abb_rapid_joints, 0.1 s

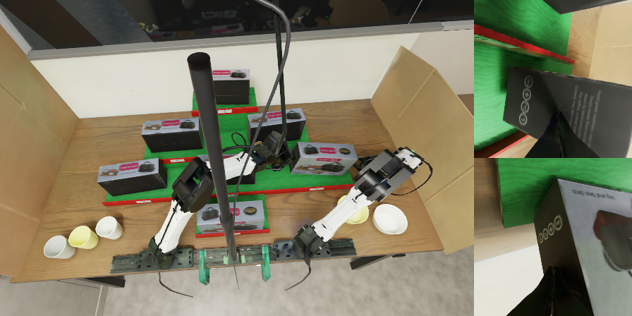R joints -58 132 99 -69 -57 99, 328 -519 93, 66 54 -52, -41 84 36, 0. L joints -54 127 97 -5 10 -78, 340 -263 132, 33 -74 -59, 16 -57 81, 0. Camera -188 -26 972, 54 -1 -84, -6 -100 -3
T_ROB_R: MoveAbsJ [-58.5,131.7,99.0,-69.4,-57.4,99.2], vmax, fine, tool0;
T_ROB_R: g_MoveTo 0.0;
T_ROB_L: MoveAbsJ [-54.3,126.6,96.6,-5.2,10.3,-77.6], vmax, fine, tool0;
T_ROB_L: g_MoveTo 0.0;

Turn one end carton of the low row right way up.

T_ROB_R: MoveAbsJ [-55.8,132.2,97.4,-70.1,-60.3,99.1], vmax, fine, tool0;
T_ROB_L: MoveAbsJ [-56.3,128.7,96.4,-3.7,11.1,-77.7], vmax, fine, tool0;
